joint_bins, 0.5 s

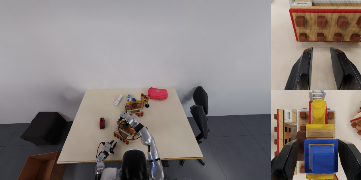R joints -117 -10 64 59 46 70 49, 363 76 167, 23 45 -86, 88 -47 -1, 50. L joints 12 18 17 -26 -14 18 -39, 247 169 44, 85 -46 -25, -48 -88 -1, 24. Camera -61 -8 1004, 70 1 -72, 2 -100 1

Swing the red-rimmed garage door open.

129 127 126 126 129 129 125 0 128 128 128 128 128 128 128 74
